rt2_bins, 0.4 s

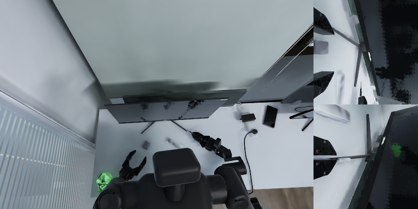R 338 -218 55, 63 71 -30, 75 -66 1, 9. L 207 156 126, 80 -53 -27, -55 -83 0, 72. Camera 33 53 1251, 42 -1 -91, -5 -100 -1

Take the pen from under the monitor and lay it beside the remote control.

0 84 135 110 128 128 128 255 128 128 128 128 128 128 82
